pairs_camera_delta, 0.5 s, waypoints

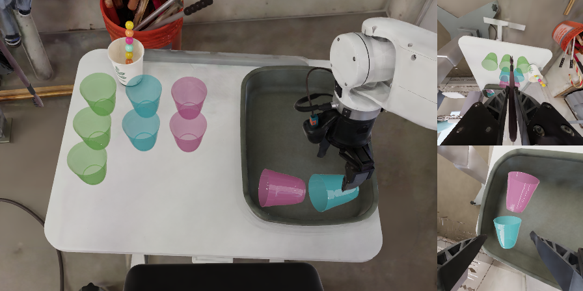R 210 46 869, -4 67 74, -29 -72 63, 83. L -339 -133 767, 59 30 75, -15 -87 47, 12. Camera 858, 3 -50 -87

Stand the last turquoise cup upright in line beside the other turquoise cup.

R: position x=-1 y=+39 z=+38 rotation rx=-0.5 ry=+0.1 rz=-0.1 grip=+1 | L: rotation rx=-0.1 ry=+0.0 rz=+0.0 grip=-12
